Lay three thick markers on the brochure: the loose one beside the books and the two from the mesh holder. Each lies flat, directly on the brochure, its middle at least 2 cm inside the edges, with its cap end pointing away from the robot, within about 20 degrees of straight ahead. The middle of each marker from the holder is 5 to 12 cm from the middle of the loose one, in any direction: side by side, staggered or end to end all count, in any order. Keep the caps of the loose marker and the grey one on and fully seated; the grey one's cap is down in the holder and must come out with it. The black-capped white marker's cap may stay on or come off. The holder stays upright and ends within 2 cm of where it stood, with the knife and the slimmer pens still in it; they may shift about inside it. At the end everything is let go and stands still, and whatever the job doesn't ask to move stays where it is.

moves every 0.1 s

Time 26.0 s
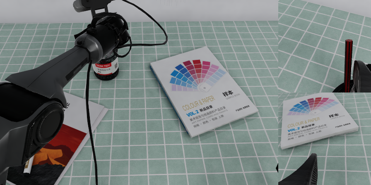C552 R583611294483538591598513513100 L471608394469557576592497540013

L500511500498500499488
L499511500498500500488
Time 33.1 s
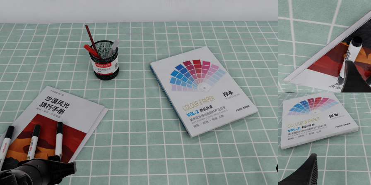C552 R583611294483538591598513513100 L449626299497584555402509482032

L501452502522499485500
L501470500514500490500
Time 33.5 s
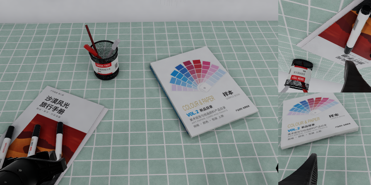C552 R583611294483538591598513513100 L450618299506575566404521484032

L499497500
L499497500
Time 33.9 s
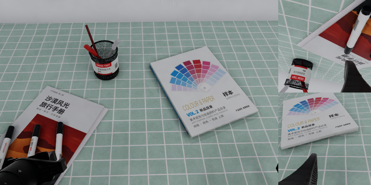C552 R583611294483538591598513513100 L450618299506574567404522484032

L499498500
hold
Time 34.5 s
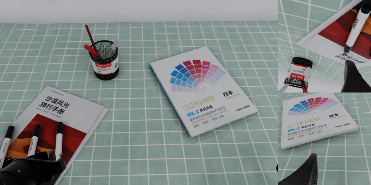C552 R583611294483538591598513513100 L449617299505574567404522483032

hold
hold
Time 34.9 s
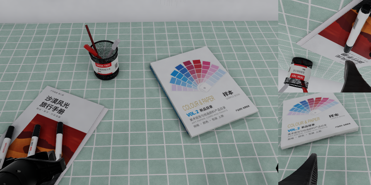C552 R583611294483538591598513513100 L449617299505574567404522483032

hold
hold
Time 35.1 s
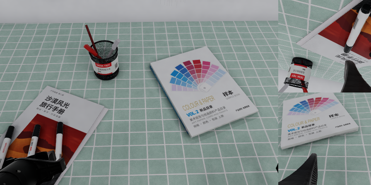C552 R583611294483538591598513513100 L449617299506574567404522483032

hold
hold
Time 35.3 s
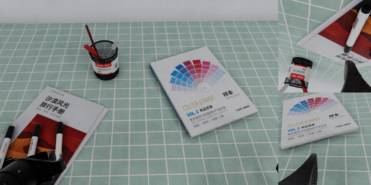C552 R583611294483538591598513513100 L449617299506574567404522483032

hold
hold
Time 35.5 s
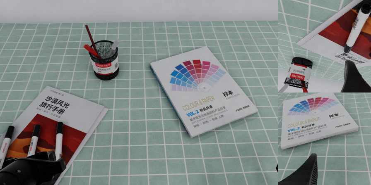C552 R583611294483538591598513513100 L449617299506574567404522483032

done
